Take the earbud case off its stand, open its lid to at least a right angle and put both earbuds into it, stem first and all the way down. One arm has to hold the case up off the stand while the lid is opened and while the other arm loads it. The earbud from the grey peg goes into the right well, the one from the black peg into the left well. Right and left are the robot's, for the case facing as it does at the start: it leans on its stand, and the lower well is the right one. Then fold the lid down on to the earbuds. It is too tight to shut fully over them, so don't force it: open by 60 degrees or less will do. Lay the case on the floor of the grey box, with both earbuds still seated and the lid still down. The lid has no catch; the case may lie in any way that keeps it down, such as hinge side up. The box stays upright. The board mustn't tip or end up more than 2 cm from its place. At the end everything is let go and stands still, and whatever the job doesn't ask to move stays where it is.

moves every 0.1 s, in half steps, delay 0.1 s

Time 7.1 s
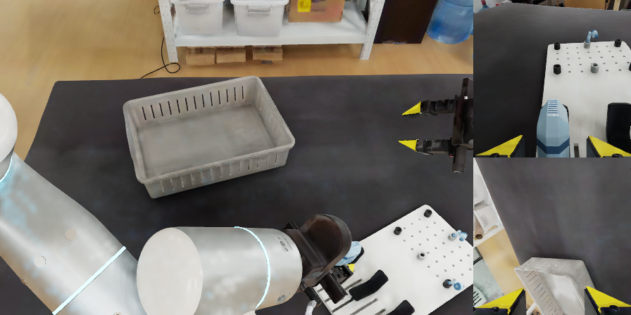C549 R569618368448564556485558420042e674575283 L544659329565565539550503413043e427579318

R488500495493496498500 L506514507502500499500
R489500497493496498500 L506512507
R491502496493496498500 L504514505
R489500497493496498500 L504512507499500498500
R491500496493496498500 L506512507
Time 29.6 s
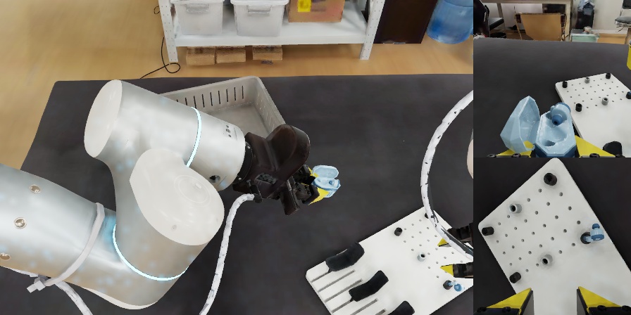C549 R583647323486593534495534406031e664560286 L536638350580559515519499402023e395554301

R528512474505498495500
R524510475503498495500
R519508480
R516506483503498497500
R513504488
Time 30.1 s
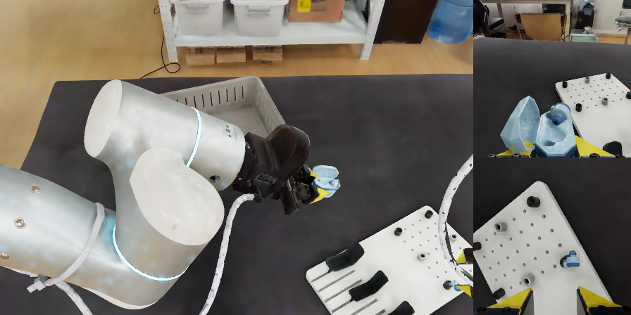C549 R589650317489592537498537407031e667558281 L536638350580559515519499402023e395554301

R509504489
R508502492501500498500
R510502491
R510502491503500497500
R507500494
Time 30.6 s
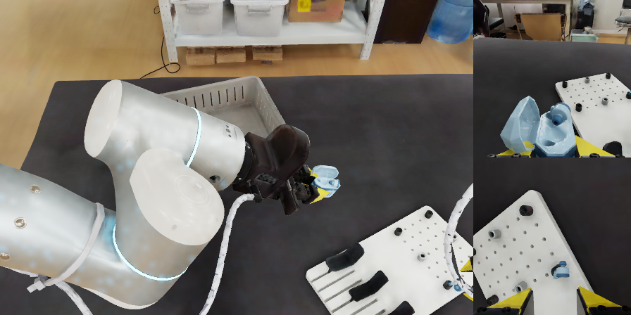C549 R591652315490592538499538408031e667557280 L536638350580559515519499402023e395554301

R503500495
hold
hold
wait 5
R497516505499500502500
R496530509
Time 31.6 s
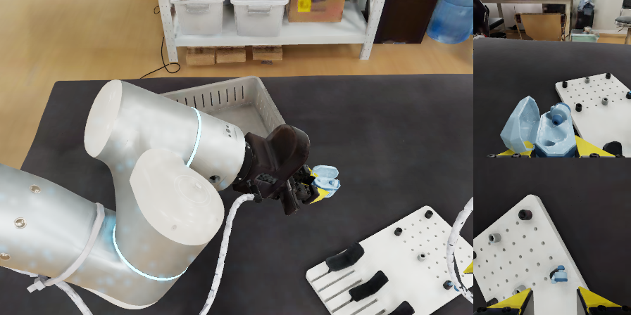C549 R591652315490591539499539408031e667557280 L536638350580559515519499402023e395554301

R500538506496504501500
R499534502
R496522501
R496516501
R497514503499500502500
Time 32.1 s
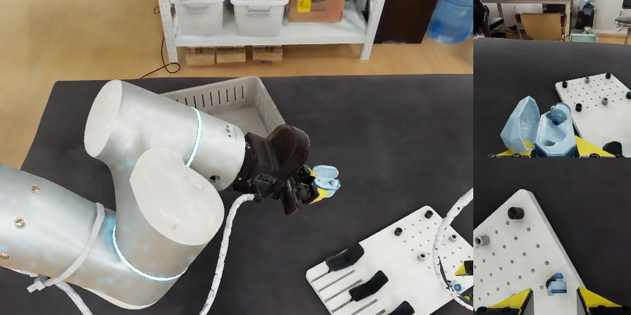C549 R591658317490592538497538408031e666559283 L536638350580559515519499402023e395554301

R497516503
R499516504
R499514504
R499514504
R499512504
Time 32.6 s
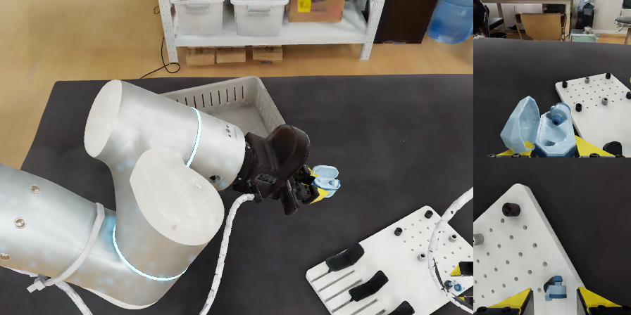C549 R591661317490592538497538408031e666560284 L536638350580559515519499402023e395554301

R499510502498500501477
R498506501498500501477
R498502501500502500487
R498502501500502500494
R498502499500498500494
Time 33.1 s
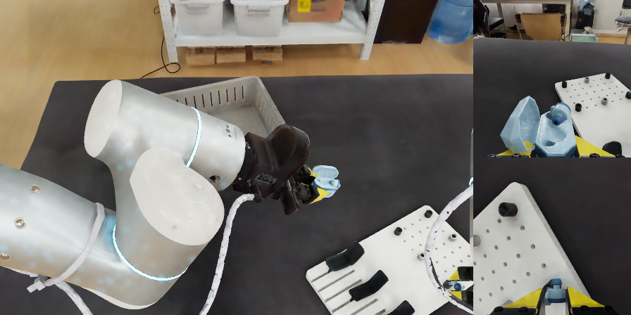C549 R591662318490592538497538408015e665561285 L536638350580559515519499402023e395554301

R499502498498498501494
hold
hold
hold
hold
